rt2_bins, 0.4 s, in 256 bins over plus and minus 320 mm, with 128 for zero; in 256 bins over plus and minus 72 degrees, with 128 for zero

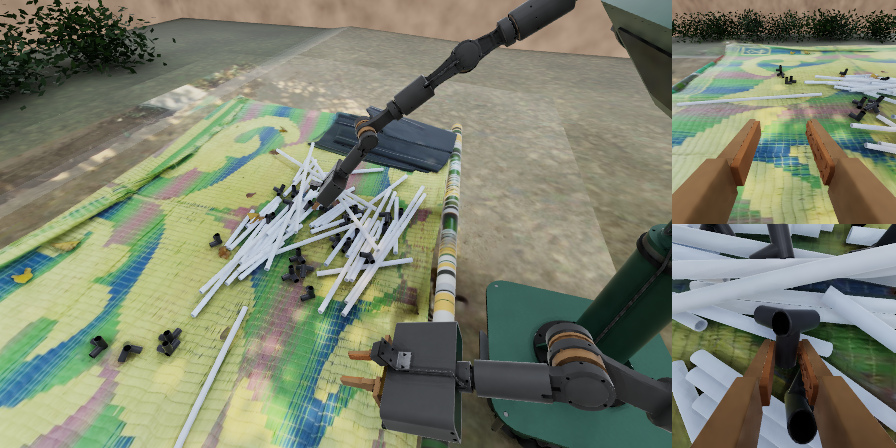R 679 -142 28, 55 10 -83, 12 -99 -4, 15. L 410 426 191, 92 0 -39, 0 -100 -2, 32. Camera 366 661 668, 22 -73 -64, -96 -29 0

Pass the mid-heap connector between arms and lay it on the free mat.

0 109 125 156 128 129 127 225 128 128 128 128 128 128 147
